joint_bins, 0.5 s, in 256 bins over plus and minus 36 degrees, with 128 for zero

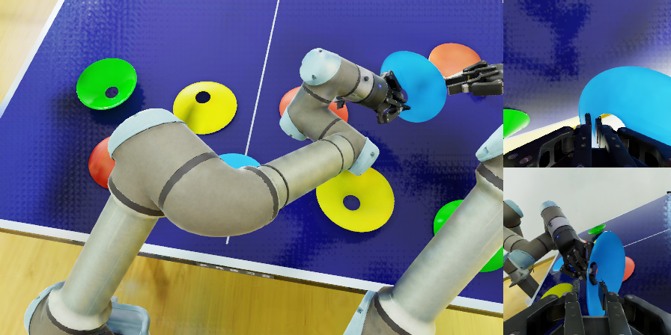R joints 50 -45 55 -38 -46 49, 635 -417 225, -4 94 -33, 89 -12 -44, 31. L joints 44 -43 74 -169 -116 49, 628 -322 160, 15 -77 -62, 93 -10 35, 8. Camera -3 24 1023, 47 3 -88, 1 -100 -3

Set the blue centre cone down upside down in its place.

124 133 111 141 124 125 87 124 127 128 130 139 83 0
